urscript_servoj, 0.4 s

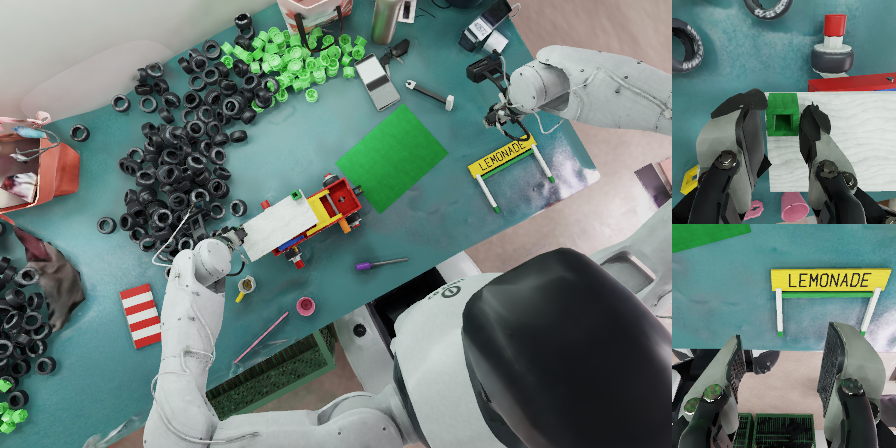R joints 63 -47 -78 -107 48 22 50, 372 -338 256, 0 0 -100, 0 -100 0, 50. L joints -9 -26 32 -91 -27 13 -37, 441 344 145, 25 -22 -94, 2 -97 23, 20. Camera 296 130 1265, 4 -2 -100, -48 -88 0
servoj([1.0937, -0.8156, -1.3567, -1.8612, 0.8461, 0.3871, 0.8790]) # right
rq_move(150) # right
servoj([-0.1522, -0.4458, 0.5528, -1.5891, -0.4778, 0.2288, -0.6512]) # left
rq_move(212) # left

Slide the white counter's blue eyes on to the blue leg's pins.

rq_move(149) # right
servoj([-0.1335, -0.4518, 0.5570, -1.5770, -0.4795, 0.2120, -0.6265]) # left
rq_move(255) # left
